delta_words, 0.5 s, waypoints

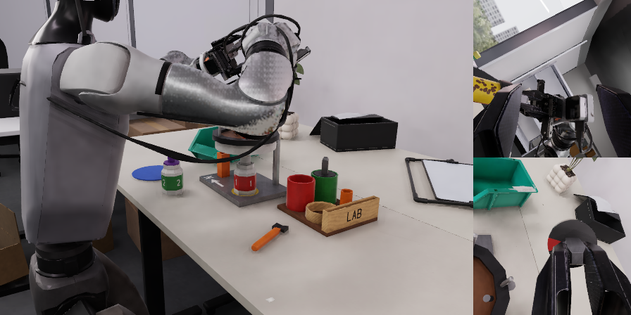R 87 71 836, 10 36 93, 81 -58 14, 12. L 18 29 935, 77 -33 -55, -48 -87 -15, 56. Camera 327, 0 29 96, 100 0 0

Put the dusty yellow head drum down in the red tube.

R right 28 down 58 near 56 tipnear 29 cw 12 tipleft 19 close 12 L up 2 tipaway 0 open 1
